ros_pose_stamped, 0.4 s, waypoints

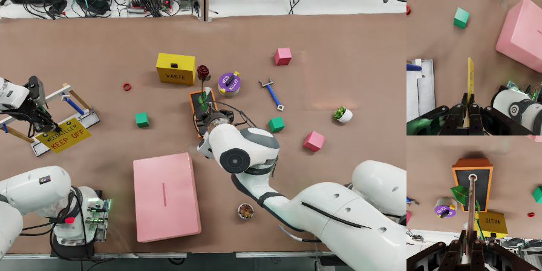R 304 -5 247, 70 13 -70, -21 98 -3, 12. L 246 551 238, -16 -32 -93, -83 -47 30, 4. Camera -77 22 1045, 34 0 -94, -1 -100 0
right_pose: {position: {x: 0.3045, y: -0.0054, z: 0.2467}, orientation: {x: -0.105, y: 0.917, z: 0.027, w: 0.385}}
right_gripper: {position: 0.0121}
left_pose: {position: {x: 0.2459, y: 0.5513, z: 0.2375}, orientation: {x: 0.857, y: -0.483, z: 0.012, w: 0.182}}
left_gripper: {position: 0.0043}

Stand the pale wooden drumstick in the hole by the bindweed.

right_pose: {position: {x: 0.3041, y: -0.0051, z: 0.2416}, orientation: {x: -0.103, y: 0.918, z: 0.024, w: 0.382}}
right_gripper: {position: 0.0001}
left_pose: {position: {x: 0.2709, y: 0.6187, z: 0.2358}, orientation: {x: 0.879, y: -0.468, z: 0.071, w: 0.053}}
left_gripper: {position: 0.0000}
